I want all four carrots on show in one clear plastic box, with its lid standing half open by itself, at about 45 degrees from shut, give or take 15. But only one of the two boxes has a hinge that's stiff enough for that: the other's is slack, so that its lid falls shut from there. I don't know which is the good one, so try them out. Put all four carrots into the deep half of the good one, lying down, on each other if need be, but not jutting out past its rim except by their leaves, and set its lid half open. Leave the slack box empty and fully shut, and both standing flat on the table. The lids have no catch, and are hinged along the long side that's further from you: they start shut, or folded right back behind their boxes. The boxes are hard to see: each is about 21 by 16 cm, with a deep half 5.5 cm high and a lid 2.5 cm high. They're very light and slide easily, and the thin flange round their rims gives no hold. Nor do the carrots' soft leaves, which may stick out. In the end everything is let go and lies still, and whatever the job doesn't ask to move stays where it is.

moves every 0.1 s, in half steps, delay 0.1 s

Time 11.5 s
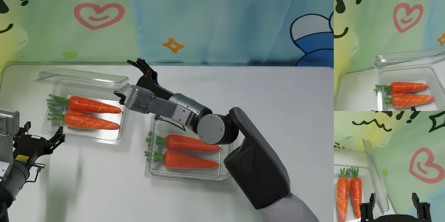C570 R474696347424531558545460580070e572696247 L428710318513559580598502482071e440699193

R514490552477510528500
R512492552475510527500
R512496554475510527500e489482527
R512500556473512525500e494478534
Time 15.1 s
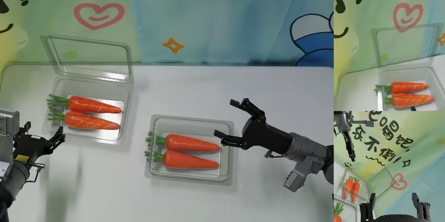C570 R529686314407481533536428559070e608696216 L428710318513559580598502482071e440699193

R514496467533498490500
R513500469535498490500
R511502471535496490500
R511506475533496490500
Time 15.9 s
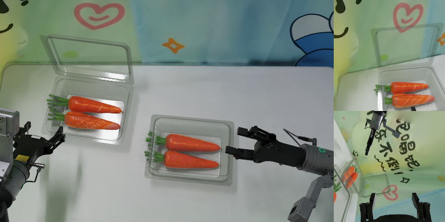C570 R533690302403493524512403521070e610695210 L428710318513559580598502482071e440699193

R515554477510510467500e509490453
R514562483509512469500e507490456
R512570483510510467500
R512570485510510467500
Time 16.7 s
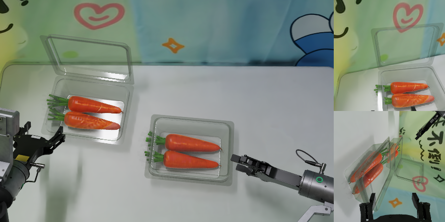C570 R538717297414534539466406507070e609693195 L428710318513559580598502482071e440699193

R501522492503504490500e529478489
R501518494503502492500e545470497
R505528489502500486500
R503524490501502490500
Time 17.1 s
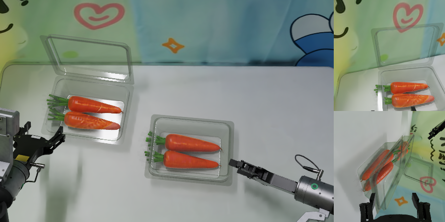C570 R539722296418539542459409505070e613690193 L428710318513559580598502482071e440699193

R503520494503502492500e521482494
R501516494503502494500e524482499
R503516490501500492500
R501514494501502492500
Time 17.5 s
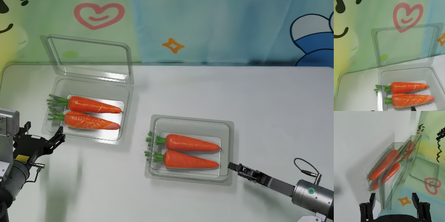C570 R539725296421542545454411504070e615688192 L428710318513559580598502482071e440699193

R502514496501502492500
R501512494
R500508496
R500504498
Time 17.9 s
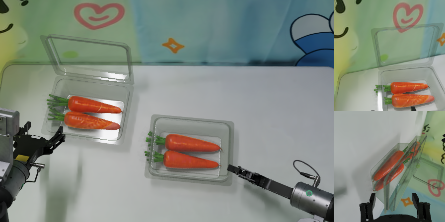C570 R540727295423545545451413504070e615687191 L428710318513559580598502482071e440699193

hold
hold
R488506503
R477510508
R472504513
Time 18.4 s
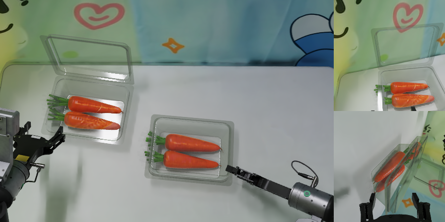C570 R538728295423545545451413504070e615688191 L428710318513559580598502482071e440699193

R476498516
R480492514
R483488512498502502500
R489478511494506503500
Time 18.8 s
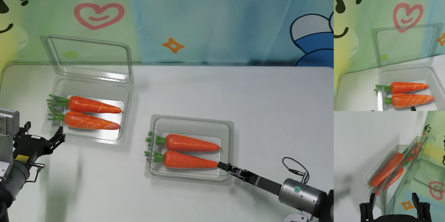C570 R534728298423546545451413506070e612691194 L428710318513559580598502482071e440699193

R493468509491508507500
R500458514485512512500
R504452521476516516500
R507452525474518517500
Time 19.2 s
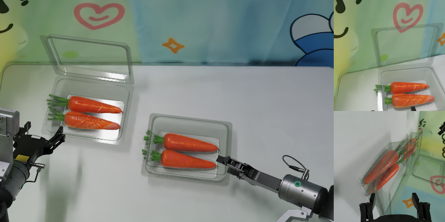C570 R533721300423546545460411522070e610692196 L428710318513559580598502482071e440699193

R509454527474516517500
R511460527476516519500
R513462530476516519500
R513468528474514519500
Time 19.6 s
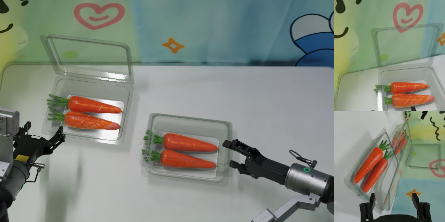C570 R534713304422543545478413545070e610693200 L428710318513559580598502482071e440699193

R513468530476514519500
R515472532476514521500
R513474532474514521500
R514476536474514521500
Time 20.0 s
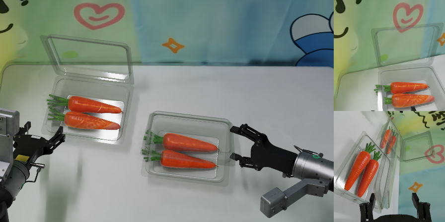C570 R536707309420540544494421561070e610694204 L428710318513559580598502482071e440699193

R512476536476514521500
R512480538474514521500
R510480535473512523500
R512480540473512523500e504498537
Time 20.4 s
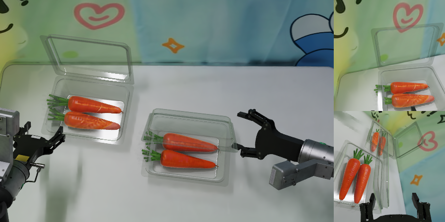C570 R538703316417535544515438577070e609695211 L428710318513559580598502482071e440699193

R512482540472512521500e508494537
R512488540472510519500
R510488541474508521500
R505492543476508521500
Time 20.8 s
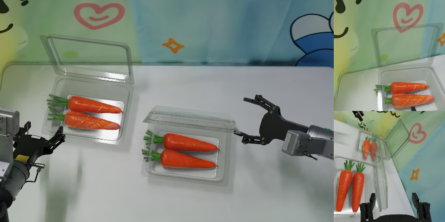C570 R541700324415531543529459587070e608695218 L428710318513559580598502482071e440699193

R499494542476508519500e500496536
R498496536478508518500e504492533
R503500532483506512500
R501500526485506510500
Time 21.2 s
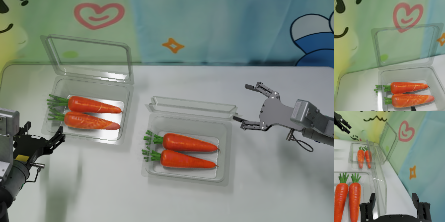C570 R541700332414527543538478590070e607695223 L428710318513559580598502482071e440699193

R500498522487506511500
R487490507486514517500
R474482495483522522500e478518463
R466484482483524524500e467522450
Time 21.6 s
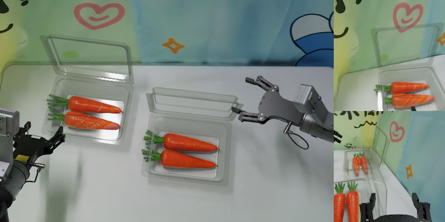C570 R539698335416522550550493586070e603697223 L428710318513559580598502482071e440699193

R466488480482524522500
R464484480481524524500
R464482480483524524500
R477486487477516524500 L530506499495512508473
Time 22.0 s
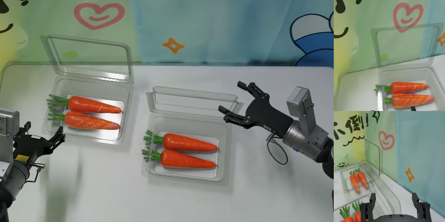C570 R532695332424517562564513575070e594701214 L428710318513559580598502482071e439699193

R492486497473506525500 L561512497492526515473
R504488504484504514500 L547506497495520511483
R505488509485504512500 L545508497495520513500
R503486506476502519500 L563514497492528517500
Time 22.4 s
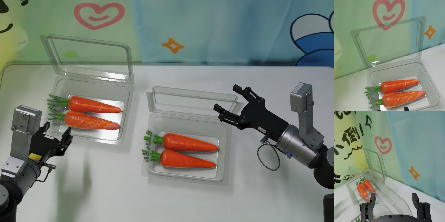C570 R531694331423517562564534569070e588703213 L437712318519564574594510468044e434697193

R503486508484502514500 L548506499495520511500e480492514
R505488509484504514500 L546506499495520511500e480492520
R505488509476504521500 L563510499492528515500
R503488508484502514500 L546506499495520513500
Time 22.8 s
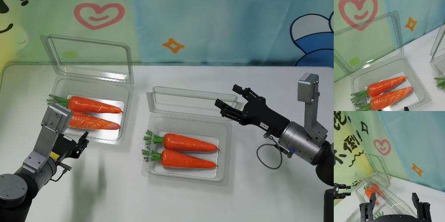C570 R531692332422517560559553561070e584704215 L449715317525570567585517451044e429694196

R503488508484502514500 L544504499495520513500
R505488509476502519500e488500517 L561508497492526517500
R505488509484502514500e503498512 L544506499495520511500
R507494509483502512500 L546506499495520511500
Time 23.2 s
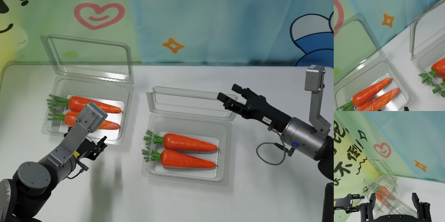C570 R532690334421516559553566553070e579704218 L458716317527575560576522438044e423691203

R505498509474504517500 L559512498492526517500
R505490511484504514500 L544506501495520511500
R505492513484502514500e494498517 L544504501495520511500
R507498513474502517500e520496520 L559510498492526517500e493484562
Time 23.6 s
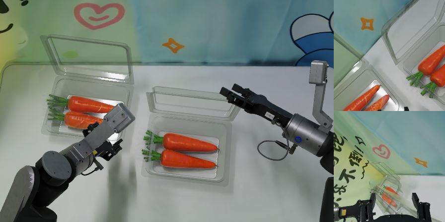C570 R532689335420516558545579541070e576704221 L468718316528581552563524427044e419688211

R507502511483502510500 L544506501495520513500e499490546
R507504509483502510500 L546504501495520511500
R505502511472502517500 L561510499492526515500
R507502511483500510500e537494512 L544506501495520511500
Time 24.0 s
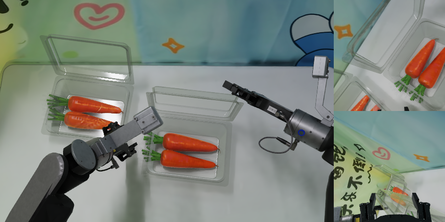C570 R533690337419517556536590525070e579703224 L479721315528586542547526416044e419685221

R507502511483500508500e521496514 L546504501495520511500
R507504511472502515500 L561510499492526517500
R505498511483502512500 L546504501495520511500e500468558
R505496513485502512500e525494511 L546504503497520512500e503462563
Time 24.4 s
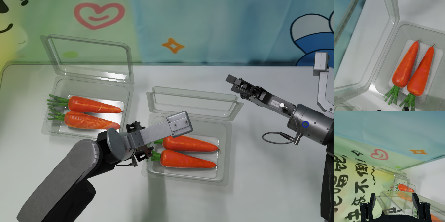C570 R534690339418518554528595512070e582703227 L490722314527590534532525408044e420680234

R507500513474502517500e547492509 L552510502494526519500
R507508509481502508500 L544504501495520511500
R504504504 L540502504497516510500
Re541492496 L544508499495518513500e522458559
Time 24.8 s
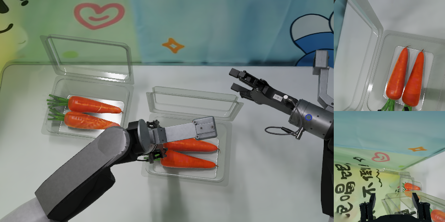C570 R535690341417518553521598500070e587701229 L498724315521594527516523404044e423674245

Re555488496 L548506499495520511500e523452563
R502508496 L519500508499512508500
L518502504499510508500
Re543488497 L522504500497510508500
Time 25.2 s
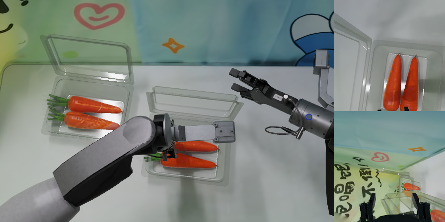C570 R535690341417518553521598500070e592700228 L504725314518596522505521402044e427667254

Re555484496 L526502501497510506500e516466534
R502508496 L518502502497508506500e511462529
L509500507501508506500
L512500503500506504500
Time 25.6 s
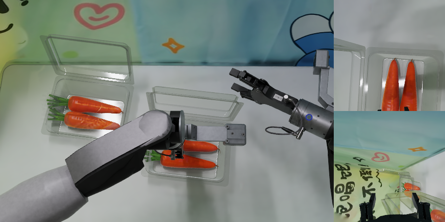C570 R535690341417518553521598500070e597699228 L509726314516597519498519402044e430663259

Re540484500 L512502499498506504500
Re542484501 L514502500500506504500e510470521
R500506498 L512502501500506504500e508466521
L501498506
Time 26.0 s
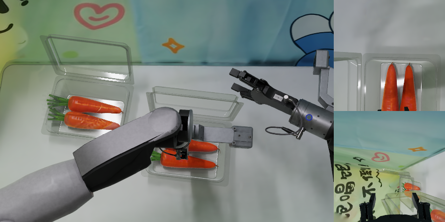C570 R535690341417518553521598500070e600698228 L511726314514598517493518402044e432660261

hold
hold
hold
hold
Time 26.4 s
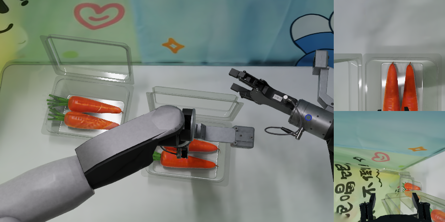C570 R535690341417518553521598500070e601697228 L511726314514598517493518402044e432658262

hold
hold
hold
L500530504498502500495
L499558510496504500495
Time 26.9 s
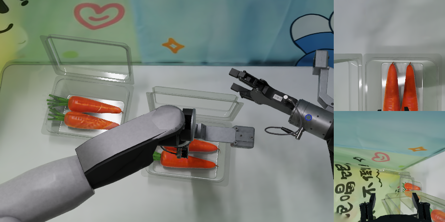C570 R535690341417518553521598500070e601697228 L512727315514597517492519402042e433659262

L496550502
L500548502
L507556507
L506556503e516516500
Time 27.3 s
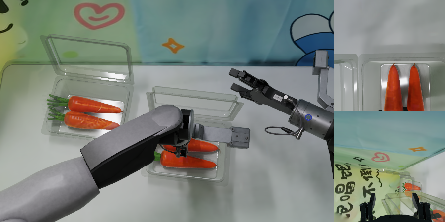C570 R535690341417518553521598500070e601697228 L512738317515598516491517402040e435663262

L504544500e514510502
L500522502500502502476
L500510498500502500476
L500504496500500500484
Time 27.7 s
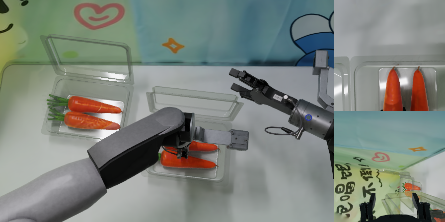C570 R535690341417518553521598500070e601697228 L513743318515598516490517402032e437664262

L498504496498500500484
L498504496498500500484
L497478492
L497450488
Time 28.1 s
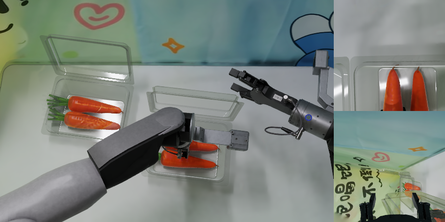C570 R535690341417518553521598500070e601697228 L512743316514598514490516402032e436663262

L499430494
L498428496
L499430494
L499430494
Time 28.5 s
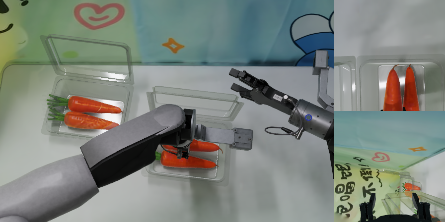C570 R535690341417518553521598500070e601697228 L512729314514598514490516402032e434658263

L500456498e491464509
L500482504e495478506
L496496504
hold
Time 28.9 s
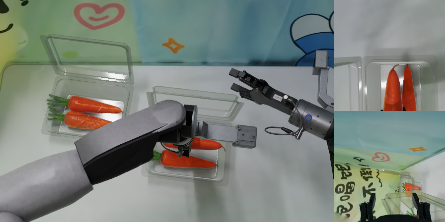C570 R535690341417518553521598500070e601697228 L512724314515598515490516402032e432653264

hold
L470492503498502500490
L439486505496504500490
L429484508
L431484509496502500490
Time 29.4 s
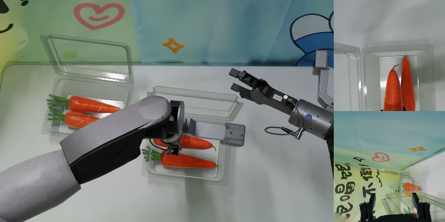C570 R535690341417518553521598500070e601697228 L503722314515598513488515402032e426650261

L431484507494506499490e456458479
L428484512e458454479
L424488518498502502490
L426494516494504499490
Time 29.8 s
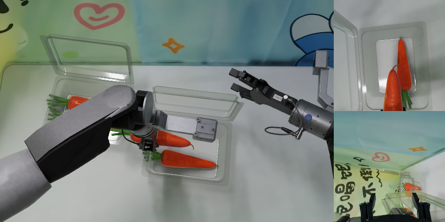C570 R535690341417518553521598500070e601697228 L490720315516598508484511402032e418644257

L428496514492502499490
L428502516492500501490
L428506518490502501490e489470495
L430506517490502499490e492466497
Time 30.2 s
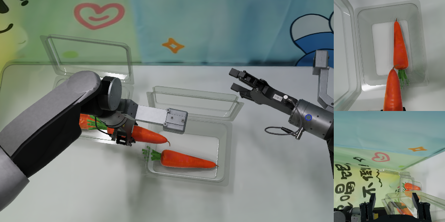C570 R535690341417518553521598500070e601697228 L476720318517598500481504402032e414641254

L425506524492496501490
L425512520490490501490
L432514519490490501490
L432518517488488501490
